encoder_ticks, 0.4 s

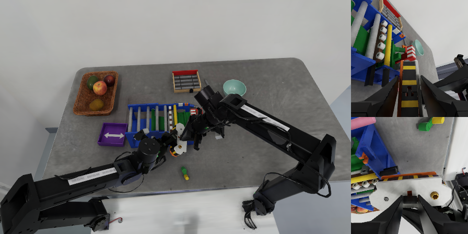R joints 37 84 75 -53 -27 150, 232 -29 204, 6 58 -81, -97 24 10, 22. L joints -60 69 34 14 -22 -67, 249 13 192, 76 -54 -35, -6 -60 80, 30. Camera -134 23 865, 57 -4 -82, -8 -100 -1
2473,3003,2906,1448,1743,3756,22,1362,2835,2436,2212,1798,1287,30

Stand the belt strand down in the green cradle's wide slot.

2475,3004,2911,1442,1747,3756,36,1362,2834,2438,2209,1798,1287,0
